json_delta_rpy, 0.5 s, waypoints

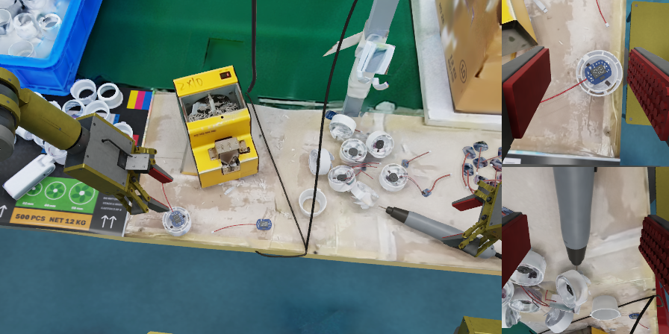R 422 -374 88, 12 36 -93, -95 32 0, 66. L 409 149 128, 3 -47 -88, -100 -6 0, 48. Camera 68 -45 947, 45 5 -89, 11 -99 0

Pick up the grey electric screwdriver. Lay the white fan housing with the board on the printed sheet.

{"right": {"position": {"x": 2.3, "y": -1.6, "z": -9.5}, "rotation": {"roll": 2.3, "pitch": -0.6, "yaw": -0.2}, "grip": 0.77}, "left": {"position": {"x": -1.1, "y": -0.2, "z": -15.0}, "rotation": {"roll": 0.7, "pitch": -0.2, "yaw": -4.7}, "grip": 0.66}}
